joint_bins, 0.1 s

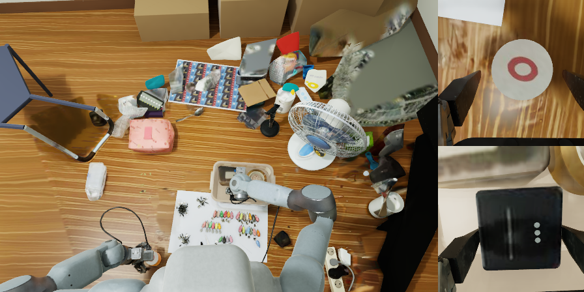R joints -6 63 -75 72 132 -15 48, 456 -140 48, 14 -2 -99, -13 -99 1, 82. L joints 58 -15 37 -103 -3 12 26, 167 288 80, 1 -31 -95, -100 -1 0, 84. Camera 41 -17 1574, 41 -2 -91, -6 -100 0

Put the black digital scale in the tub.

126 130 128 124 127 128 126 104 128 126 128 130 129 128 128 211
